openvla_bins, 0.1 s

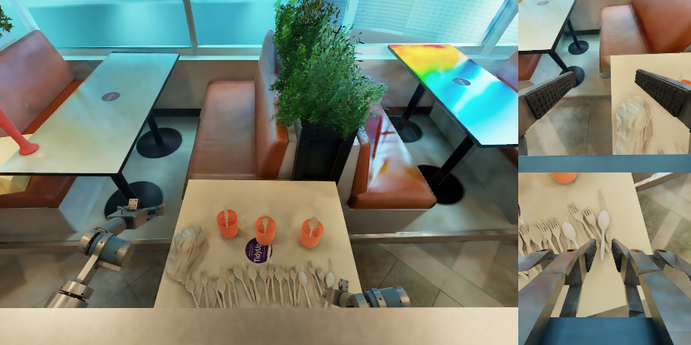R 258 423 856, 11 37 92, 95 24 -21, 26. L -408 121 932, -3 -12 99, 100 1 3, 93. Base. Camera 1029, 0 -66 -75

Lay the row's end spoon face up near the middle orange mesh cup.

128 128 128 128 128 128 70 128 128 128 128 128 128 254 128 128 128
